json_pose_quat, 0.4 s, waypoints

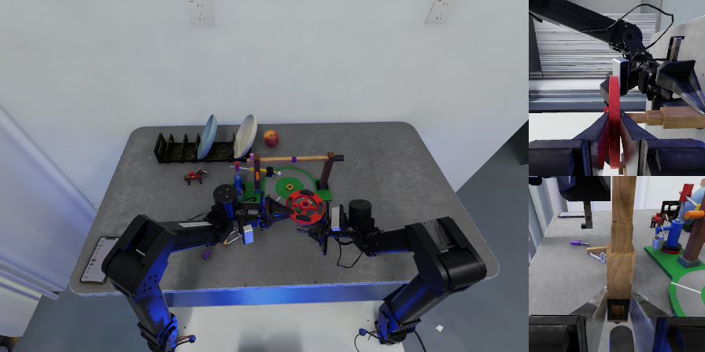R 289 -90 90, 23 94 -24, 97 -24 0, 20. L 271 -43 203, -6 -100 0, 0 0 -100, 10. Camera -106 49 832, 63 -3 -78, -4 -100 1
{"right": {"position": [0.289, -0.090, 0.090], "rotation": [0.379, -0.620, -0.487, -0.485], "gripper": 0.020}, "left": {"position": [0.271, -0.043, 0.203], "rotation": [0.023, -0.023, -0.707, 0.706], "gripper": 0.010}}

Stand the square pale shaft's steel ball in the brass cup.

{"right": {"rotation": [0.378, -0.619, -0.488, -0.486], "gripper": 0.000}, "left": {"position": [0.271, -0.043, 0.178], "rotation": [0.019, -0.017, -0.705, 0.709], "gripper": 0.000}}
